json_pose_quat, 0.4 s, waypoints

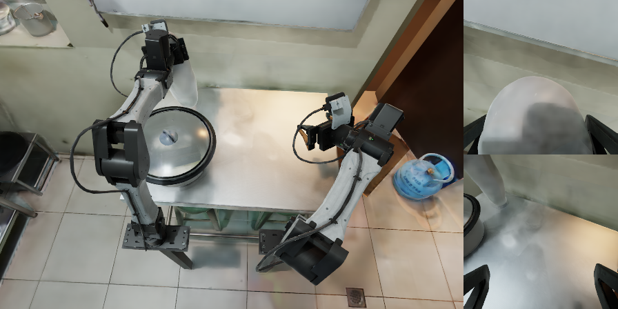R 274 -245 295, 76 44 -48, 49 -87 -1, 98. L 559 215 306, 95 12 -27, 17 -97 17, 86. Camera -169 -19 877, 49 1 -87, 4 -100 2
{"right": {"position": [0.274, -0.245, 0.295], "rotation": [0.136, -0.834, -0.216, -0.490], "gripper": 0.098}, "left": {"position": [0.559, 0.215, 0.306], "rotation": [0.016, 0.790, 0.117, 0.602], "gripper": 0.086}}

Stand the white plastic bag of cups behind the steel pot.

{"right": {"position": [0.274, -0.244, 0.296], "rotation": [0.136, -0.834, -0.216, -0.489]}, "left": {"position": [0.561, 0.215, 0.302], "rotation": [0.019, 0.793, 0.113, 0.598], "gripper": 0.045}}
